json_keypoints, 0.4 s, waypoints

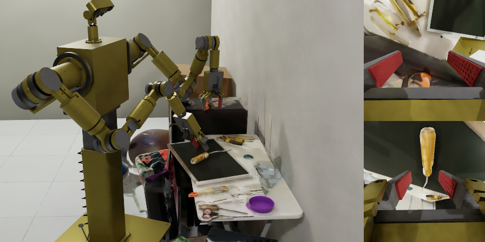R 458 96 85, 31 40 -86, -88 46 -11, 55. L 413 425 156, -2 -1 -100, -70 -71 2, 83. Camera 983 -1618 864, -32 88 -34, 94 34 0
{"right": {"points": [420.4, 47.9, 188.7, 490.8, 78.7, 89.1, 424.5, 112.9, 81.2]}, "left": {"points": [415.1, 425.9, 276.3, 376.5, 388.3, 157.4, 448.7, 461.7, 155.3]}}

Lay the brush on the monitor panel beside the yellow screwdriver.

{"right": {"points": [423.3, 44.9, 189.9, 494.0, 76.7, 90.6, 426.5, 112.5, 83.7]}, "left": {"points": [413.0, 425.5, 274.4, 374.3, 387.9, 155.5, 446.5, 461.4, 153.3]}}
